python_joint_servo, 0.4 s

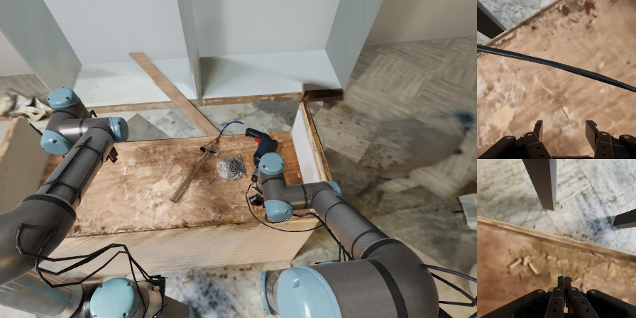R joints 92 -99 141 -132 -90 -12, 317 -161 51, 0 0 -100, -24 97 0, 4. L joints 90 -83 105 -111 -90 32, 511 439 174, -1 -1 -100, 52 85 -1, 62. Camera -89 -33 1027, 54 -4 -84, -7 -100 0
right.servo_j([1.604, -1.726, 2.465, -2.305, -1.570, -0.206])
right.gripper.move(0.004)
left.servo_j([1.571, -1.457, 1.825, -1.932, -1.577, 0.551])
left.gripper.move(0.062)

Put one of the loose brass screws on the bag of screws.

right.servo_j([1.750, -1.448, 2.093, -2.212, -1.570, -0.061])
right.gripper.move(0.000)
